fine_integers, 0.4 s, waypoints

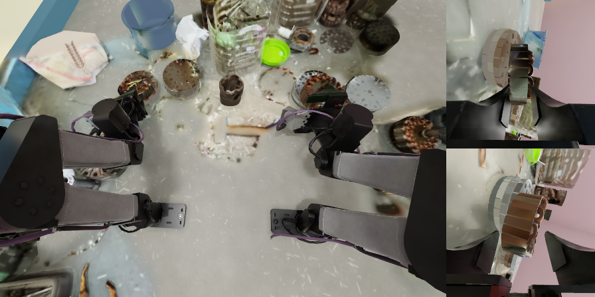R 370 -284 73, 93 8 -36, 36 3 93, 87. L 374 324 78, 85 43 -29, 28 9 96, 32. Camera 52 -2 549, 29 5 -95, 5 -100 -3
36964,-28382,7267,14227,15481,10632,8700,37436,32358,7783,11575,17909,13697,3214

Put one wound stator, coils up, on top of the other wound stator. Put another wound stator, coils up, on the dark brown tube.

36972,-28384,7342,14210,15466,10641,8689,37734,32393,11019,11032,17378,14041,0
